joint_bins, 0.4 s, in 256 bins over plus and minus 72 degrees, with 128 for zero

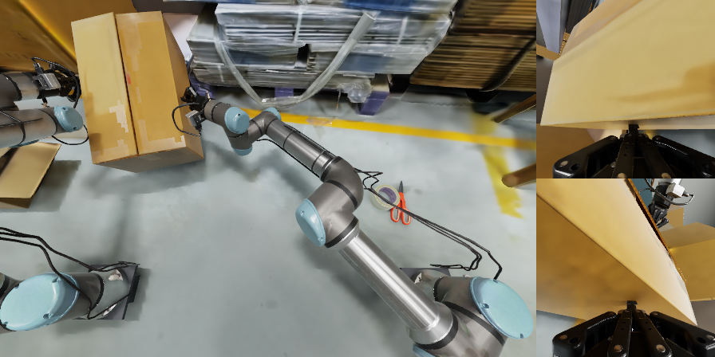R joints 132 -6 14 -174 -80 97, 679 330 277, 59 77 -25, 28 9 95, 0. L joints 100 -65 106 -184 -113 -92, 719 701 324, 79 -25 -56, -60 -14 -79, 0. Camera 74 -8 854, 41 1 -91, 1 -100 -1

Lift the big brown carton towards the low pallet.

128 128 128 128 128 128 1 128 129 129 125 128 128 0
